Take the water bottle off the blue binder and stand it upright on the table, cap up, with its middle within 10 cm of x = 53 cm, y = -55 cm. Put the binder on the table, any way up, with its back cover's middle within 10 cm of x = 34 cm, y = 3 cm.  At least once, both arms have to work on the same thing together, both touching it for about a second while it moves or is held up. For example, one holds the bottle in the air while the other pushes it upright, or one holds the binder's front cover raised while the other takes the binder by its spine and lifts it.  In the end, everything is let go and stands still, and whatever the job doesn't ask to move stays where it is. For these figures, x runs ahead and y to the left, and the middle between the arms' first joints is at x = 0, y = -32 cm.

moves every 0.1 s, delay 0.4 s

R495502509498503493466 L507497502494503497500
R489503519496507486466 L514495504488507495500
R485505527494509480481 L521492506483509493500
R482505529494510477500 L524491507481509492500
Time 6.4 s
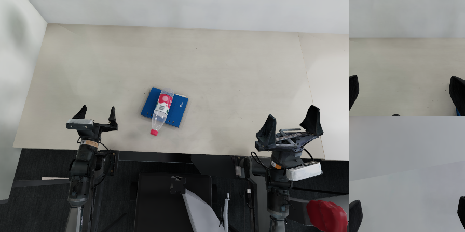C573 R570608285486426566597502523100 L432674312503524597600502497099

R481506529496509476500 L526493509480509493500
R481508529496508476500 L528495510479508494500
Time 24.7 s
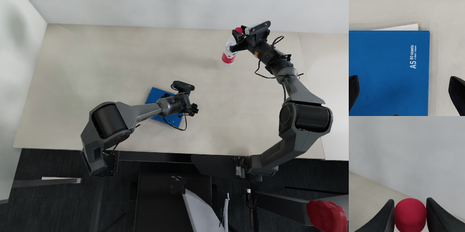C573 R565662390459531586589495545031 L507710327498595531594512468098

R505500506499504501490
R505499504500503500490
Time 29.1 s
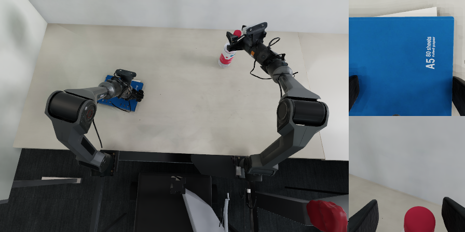C573 R565665392460531587591499542065 L446720346494595531597513478099

R510483492 L482500503
R507493498 L482500504500498500500
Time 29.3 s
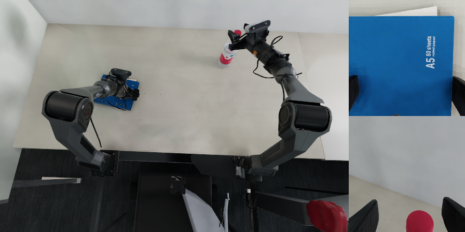C573 R566659389460530586591499542065 L440720347494595530597513479099

R506496500 L489492503
R506495501 L499483502
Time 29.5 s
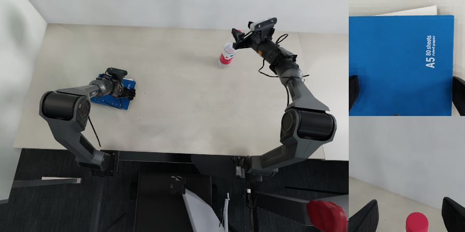C573 R568653385460530587591499542065 L436720348494595530597513479099

R506495501 L504477502
R505495501 L506473503
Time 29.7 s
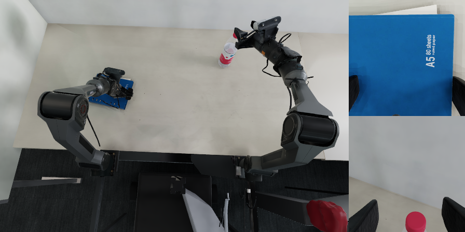C573 R568652385460531586591499542065 L433720348493595529597513479099

R504495501 L507474504
R504496501 L507478503
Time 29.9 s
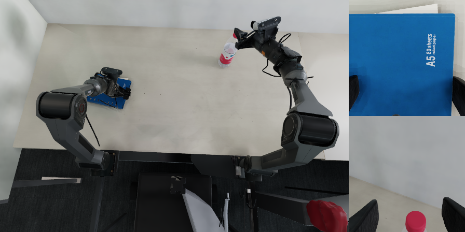C573 R568652385460531586591499542065 L432720348493595529597513480099

R503498501 L506481502
R502498501 L505483502
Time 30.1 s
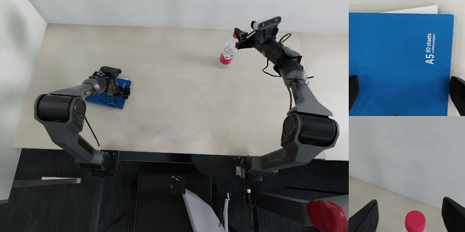C573 R568652385461531587591499541065 L432716348492596528597513482099

L505484503
L506484503
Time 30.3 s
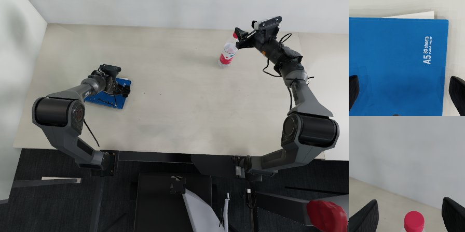C573 R569652385461531587591499541065 L433714348492596528597513482099

L506484503
L505486503
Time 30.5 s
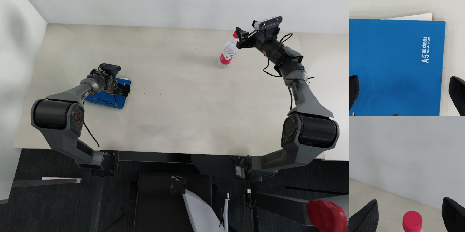C573 R569652385462531587592499540065 L433712348492596528597513482099

L505489503
L504491503
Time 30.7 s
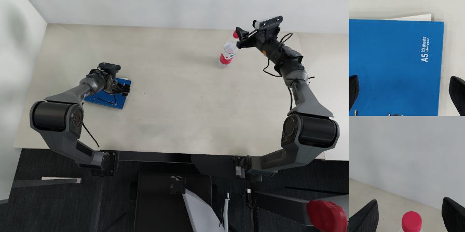C573 R569651385462531587592499540065 L433710348492596528597513482099

L504492503
L504492504
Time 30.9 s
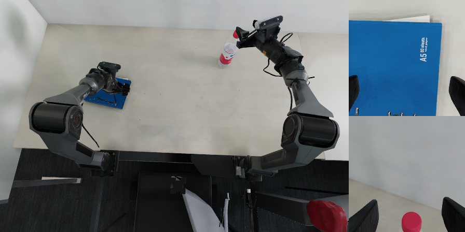C573 R569651385462531587592499540065 L433709348492596528597513482099

L504492504
L503494503
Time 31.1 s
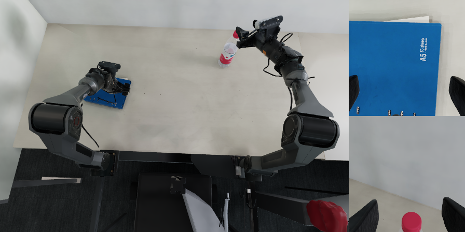C573 R569651385462531587592499540065 L434708347492596528597513482099

L502497501
hold
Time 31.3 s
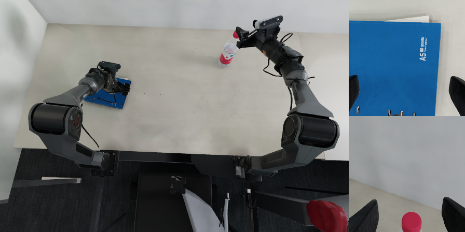C573 R569651385462531587592499540065 L434708348492596528597513482099

hold
hold
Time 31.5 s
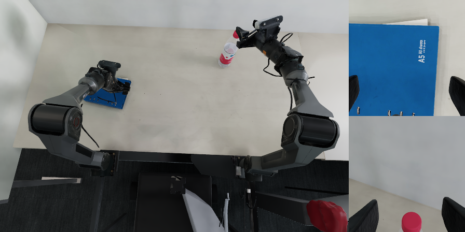C573 R569651385462531587592499540065 L434707348493595529597513482099

hold
hold
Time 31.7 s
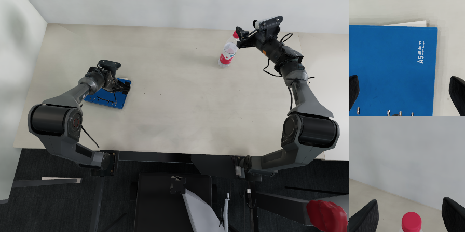C573 R569651385462531587592499540065 L435706348493595529597513481099

hold
hold
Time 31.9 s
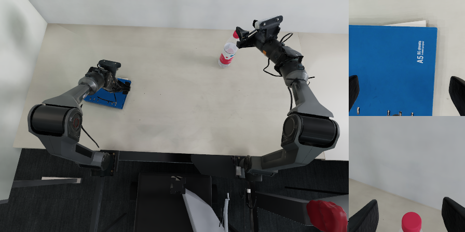C573 R569651385462531587592499540065 L435706348493595529597513481099

hold
hold
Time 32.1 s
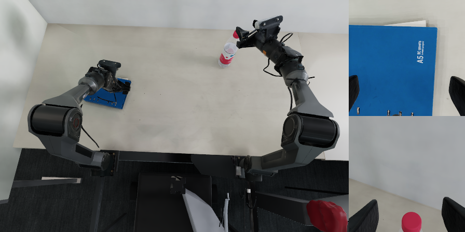C573 R569651385462531587592499540065 L435706348493595529597513481099

hold
hold
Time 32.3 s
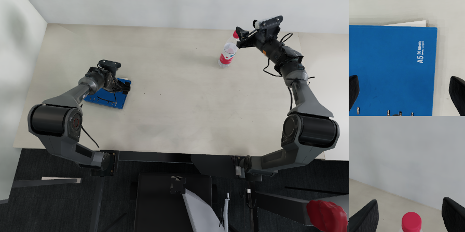C573 R569651385462531587592499540065 L435706348493595529597513481099

hold
hold
